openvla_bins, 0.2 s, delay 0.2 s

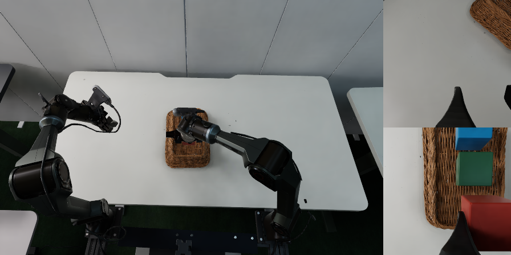R -11 41 912, -3 22 98, 100 1 2, 49. L -314 -33 882, 33 12 94, 70 63 -33, 56. Camera 970, 0 -48 -88

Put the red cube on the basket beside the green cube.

128 131 133 128 128 128 89 128 128 128 128 128 128 147
